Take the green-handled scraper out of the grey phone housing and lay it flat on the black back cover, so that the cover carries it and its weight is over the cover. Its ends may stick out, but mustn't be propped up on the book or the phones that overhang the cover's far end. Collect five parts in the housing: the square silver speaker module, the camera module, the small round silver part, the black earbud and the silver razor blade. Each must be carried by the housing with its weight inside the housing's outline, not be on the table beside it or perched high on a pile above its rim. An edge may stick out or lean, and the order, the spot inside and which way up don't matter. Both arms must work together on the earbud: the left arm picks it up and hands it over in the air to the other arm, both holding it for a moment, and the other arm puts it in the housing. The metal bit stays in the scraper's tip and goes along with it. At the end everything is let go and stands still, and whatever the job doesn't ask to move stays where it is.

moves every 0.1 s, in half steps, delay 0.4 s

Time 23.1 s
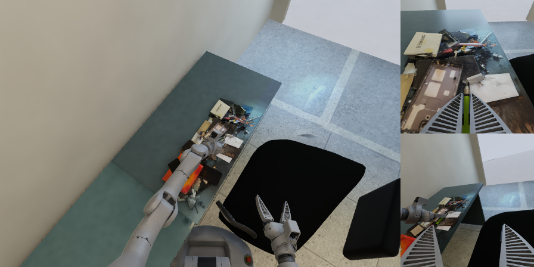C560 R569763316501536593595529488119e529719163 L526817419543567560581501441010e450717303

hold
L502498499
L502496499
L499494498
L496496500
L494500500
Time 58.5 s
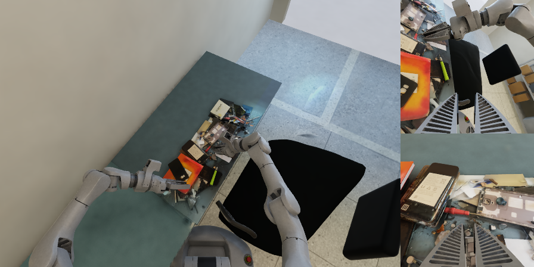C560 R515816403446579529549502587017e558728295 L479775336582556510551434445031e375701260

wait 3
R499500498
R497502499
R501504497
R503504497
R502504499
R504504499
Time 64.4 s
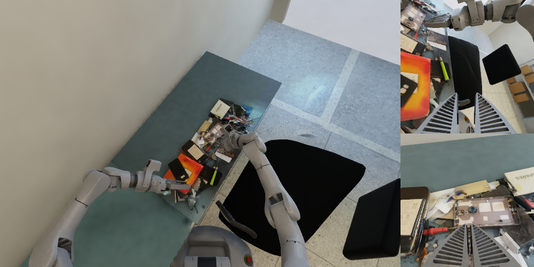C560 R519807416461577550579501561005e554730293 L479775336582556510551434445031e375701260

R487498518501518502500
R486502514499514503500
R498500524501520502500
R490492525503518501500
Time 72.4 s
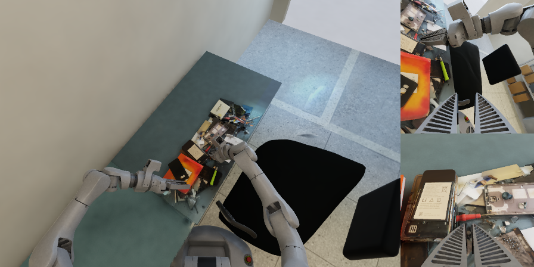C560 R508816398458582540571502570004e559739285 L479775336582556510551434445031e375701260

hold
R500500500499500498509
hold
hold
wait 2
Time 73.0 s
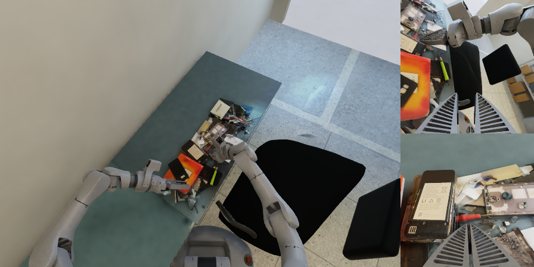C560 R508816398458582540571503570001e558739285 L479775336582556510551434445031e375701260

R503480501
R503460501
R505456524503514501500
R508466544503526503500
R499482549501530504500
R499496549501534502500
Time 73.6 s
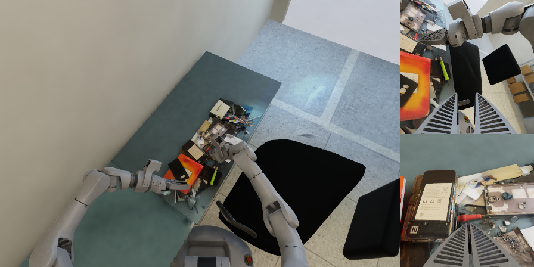C560 R508813398459582539571502570001e557738286 L479775336582556510551434445031e375701260

R498494552501536502500
R494494547501532504500
R492496529501518504500
R492496529503516503500
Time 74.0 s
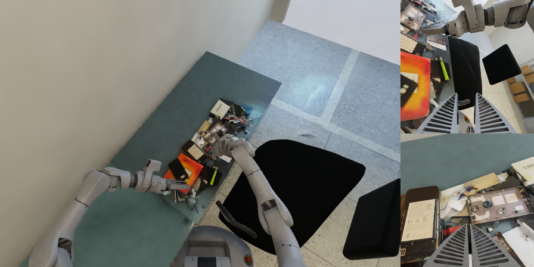C560 R511809408468581549585501553001e550735288 L479775336582556510551434445031e375701260

R502496533503518501500
R496496529501516502500
R496492523501510502500
R493498515503506501500
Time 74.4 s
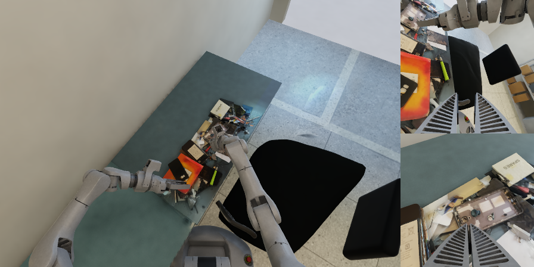C560 R512809416477580555593502536001e539729291 L479775336582556510551434445031e375701260

R496504512
R496510508501504502500
R500502506
R498500505
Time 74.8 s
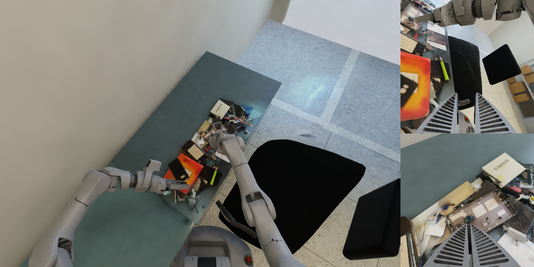C560 R512810420482580557596501529001e535724293 L479775336582556510551434445031e375701260

R498504505
R498506505
R498506505
R497502503
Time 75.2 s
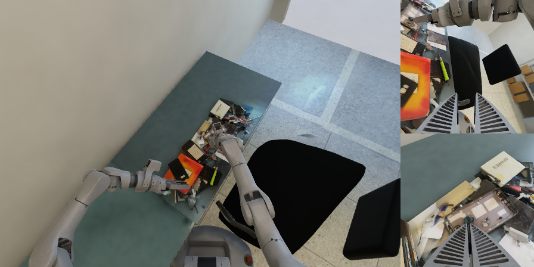C560 R512811420483580557596501527001e534723294 L479775336582556510551434445031e375701260

R495498504e509504501
R495496504
R512496508
R504496505
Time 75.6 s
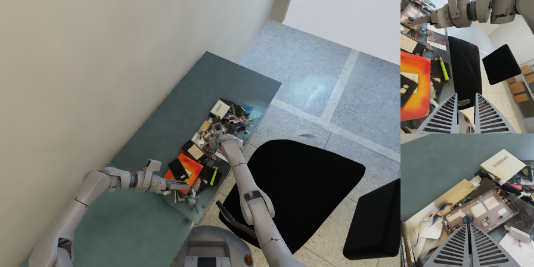C560 R513813420483580557596501527001e534722294 L479775336582556510551434445031e375701260

R501496504
hold
hold
hold
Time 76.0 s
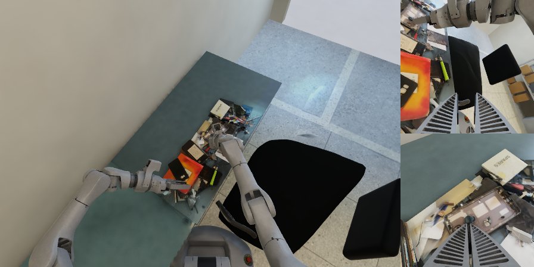C560 R512813420482580557596502527001e535723294 L479775336582556510551434445031e375701260

hold
hold
hold
hold
R500502500500500500519
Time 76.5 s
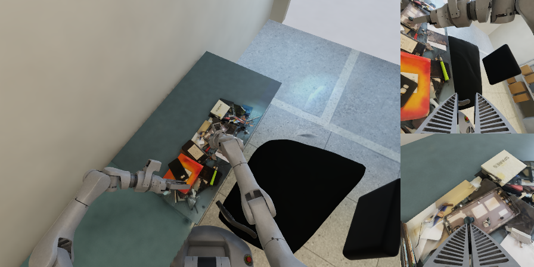C560 R512813421482580557596502527001e535723295 L479775336582556510551434445031e375701260

R500502500500500500519
R499502498500500500511
hold
hold
hold
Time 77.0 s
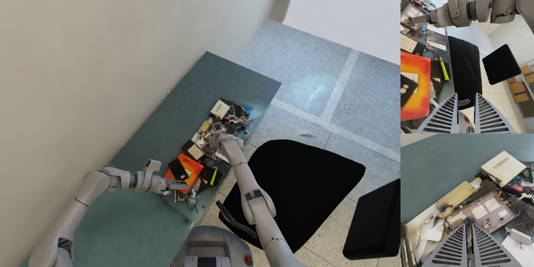C560 R512813421482580558596502527018e535723295 L479775336582556510551434445031e375701260

hold
R503484497500496500500
R507466495503490501500
R511474489505478502500
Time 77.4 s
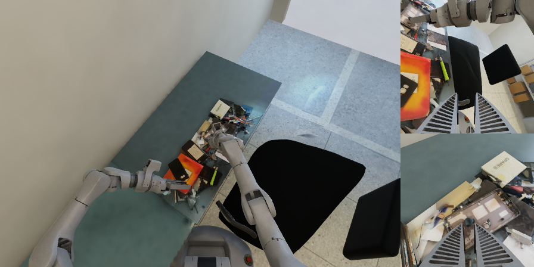C560 R512813421482580558596502527019e536724294 L479775336582556510551434445031e375701260

R520494484506470504500
R532504482507468502500
R534502487509468501500
R532502488510468503500
R533500490510468503500
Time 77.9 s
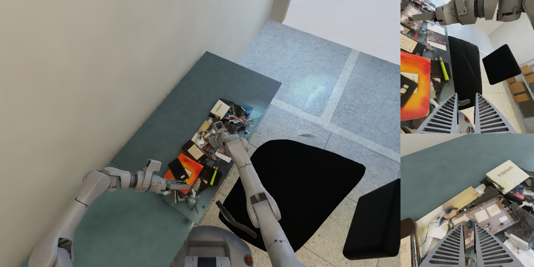C560 R512808419471578556591504541019e544729292 L479775336582556510551434445031e375701260

R527508492507476502500
R523516498504486500500
R511514500504490499500
R507508502502492499500
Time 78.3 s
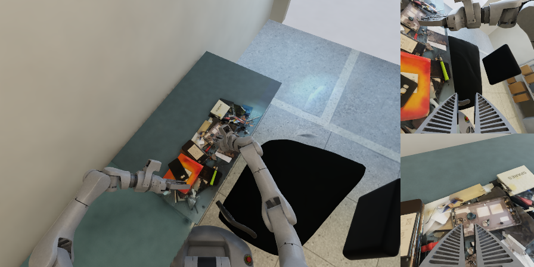C560 R516808415456573552579504562019e557734289 L479775336582556510551434445031e375701260

R503506503
R502504506
R497506503
R494506502
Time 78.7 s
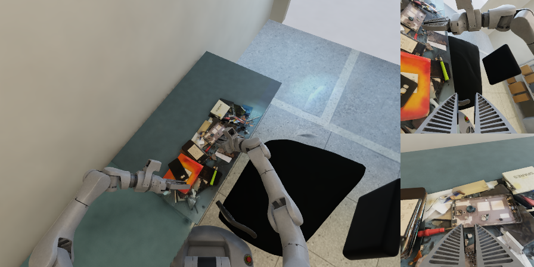C560 R519812414451572549573503568019e561735289 L479775336582556510551434445031e375701260

R496506501
R497504503
R497500503
R494496502
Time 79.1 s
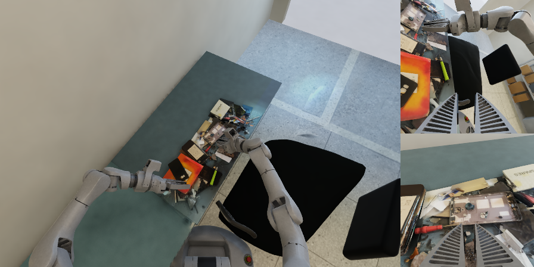C560 R519814414451572549573503568019e561734290 L479775336582556510551434445031e375701260

R494496502
R496496501
R496498501
hold
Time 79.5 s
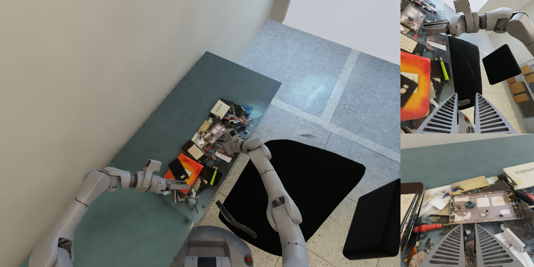C560 R520815414451572549573503568019e560734290 L479775336582556510551434445031e375701260

hold
hold
hold
R498500501496504495500
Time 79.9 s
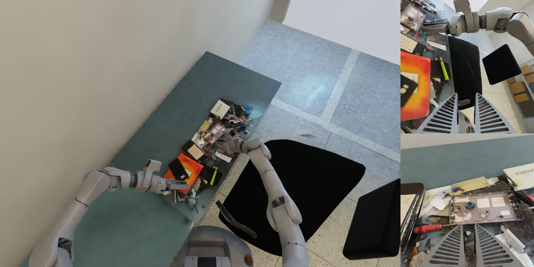C560 R519814414451572549573503568019e560734290 L479775336582556510551434445031e375701260

R498502501489508489500
R496502501491506493500
R499502503
R504506499
R502504499
hold
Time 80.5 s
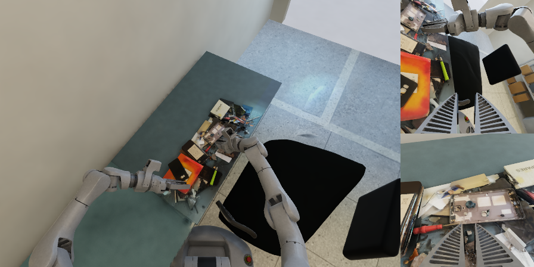C560 R518814415456576548575502566019e557732292 L479775336582556510551434445031e375701260

hold
hold
hold
R502504499
R502506499
R502506499
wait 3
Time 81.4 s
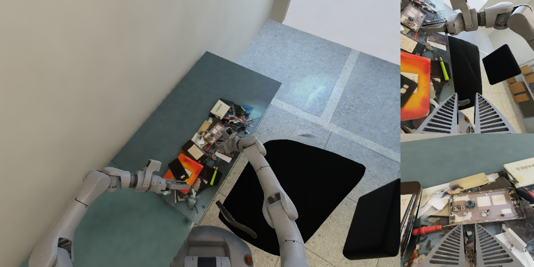C560 R519816414456576547576502565019e556731292 L479775336582556510551434445031e375701260

hold
R500498500500500500495
R500500500500500500495
R500500500500500500495
R500500500500500500495
R500500500500500500495
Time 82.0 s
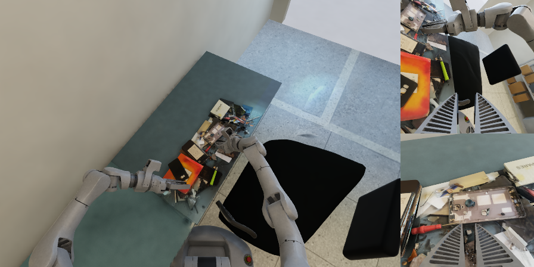C560 R519816414456577547576503565017e556731292 L479775336582556510551434445031e375701260

R500500500500500500495
R500500500500500500495
R500500500500500500495
R500500500500500500495
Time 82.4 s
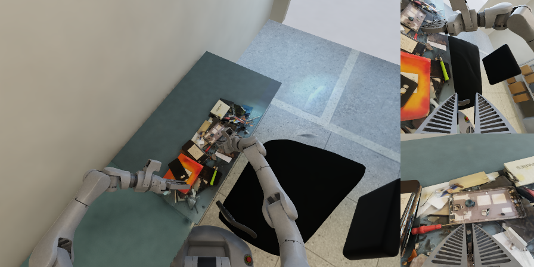C560 R519816414456577547576503565008e556731292 L479775336582556510551434445031e375701260

R500500500500500500509
hold
hold
hold
R500498500
